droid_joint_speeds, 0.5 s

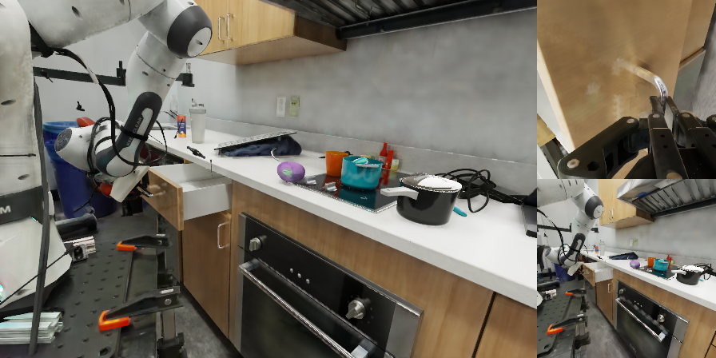R joints 29 59 47 -128 -143 117 64, 160 570 -111, 53 54 -65, -65 -23 -72, 9. Camera 214 -458 229, 37 89 -27, 93 -37 6

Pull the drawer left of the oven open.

[0.05, 0.00, 0.02, -0.05, 0.03, -0.08, 0.04, 1.00]
